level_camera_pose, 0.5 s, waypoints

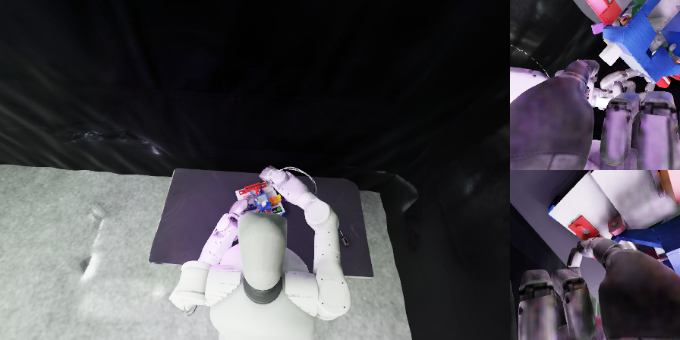R 92 1236 694, -2 99 13, 41 13 -90, 0, tips -32 -91 190, -30 -95 189, -18 -75 99, 1 -78 91, 19 -87 80. L 43 1168 522, 81 50 30, -35 0 94, 32, tips -45 75 198, -42 115 198, -17 75 101, 3 76 93, 21 82 84. Camera 1324, 2 85 53, 100 -2 0
R523809424498599513541513410000t500500500i500500500m500500500r500500500l500500500 L511792380581550530465500594032t500500500i500500500m500500500r500500500l500500500

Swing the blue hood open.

L520798384581550531464500593035
